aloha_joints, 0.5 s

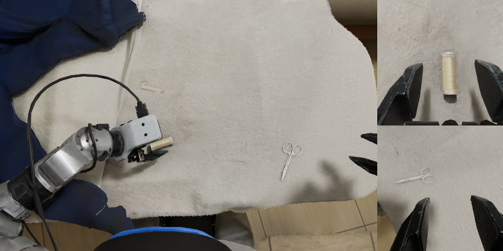R joints 37 -80 -31 11 50 -5 74, 196 -320 152, 47 58 -67, 80 -60 3, 39. L joints -36 60 -44 -24 -37 39 -32, 247 44 42, 19 -68 -70, -97 -25 -2, 49. Camera 100 -14 710, 25 -1 -97, -3 -100 0
[-0.622, 1.052, -0.765, -0.426, -0.638, 0.686, -0.552, 0.60, 0.648, -1.389, -0.538, 0.198, 0.875, -0.090, 1.295, 0.48]

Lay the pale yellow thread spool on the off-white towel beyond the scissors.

[-0.612, 1.056, -0.773, -0.420, -0.628, 0.681, -0.554, 0.61, 0.648, -1.389, -0.538, 0.198, 0.875, -0.090, 1.295, 0.49]
